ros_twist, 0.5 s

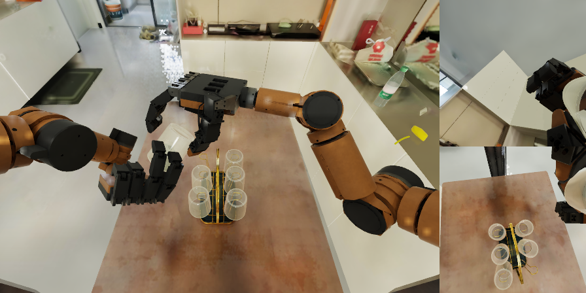R 449 83 432, -38 24 -90, -78 -60 17, 106, tips -93 -60 160, -144 -171 148, -121 -194 146, -38 -91 42, -19 -109 36. L 438 125 413, 69 -42 59, -67 -5 74, 45, tips -91 60 159, -120 141 141, -78 141 148, -37 90 42, -19 109 34. Base. Head 0 49. Camera 99 3 799, 67 -2 -74, -1 -100 2

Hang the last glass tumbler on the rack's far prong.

right_twist: {linear: {x: 0.001, y: 0.001, z: -0.001}, angular: {x: 0.00, y: 0.00, z: 0.00}}
right_gripper: {position: 0.088}
right_thumb: {thumb_x: -0.001, thumb_y: -0.007, thumb_z: -0.004}
right_index: {index_x: 0.027, index_y: 0.028, index_z: 0.009}
right_middle: {middle_x: 0.028, middle_y: 0.032, middle_z: 0.010}
right_ring: {ring_x: 0.000, ring_y: 0.000, ring_z: 0.000}
right_little: {little_x: 0.000, little_y: 0.000, little_z: 0.000}
left_twist: {linear: {x: 0.000, y: -0.001, z: -0.001}, angular: {x: 0.00, y: 0.00, z: 0.00}}
left_gripper: {position: 0.040}
left_thumb: {thumb_x: 0.000, thumb_y: 0.000, thumb_z: 0.000}
left_index: {index_x: 0.000, index_y: 0.000, index_z: 0.000}
left_middle: {middle_x: 0.000, middle_y: 0.000, middle_z: 0.000}
left_ring: {ring_x: 0.000, ring_y: 0.000, ring_z: 0.000}
left_little: {little_x: 0.000, little_y: 0.000, little_z: 0.000}
cmd_vel: {linear: {x: 0.000, y: 0.000}, angular: {z: 0.000}}
head: {pan: 0.00, tilt: 0.00}
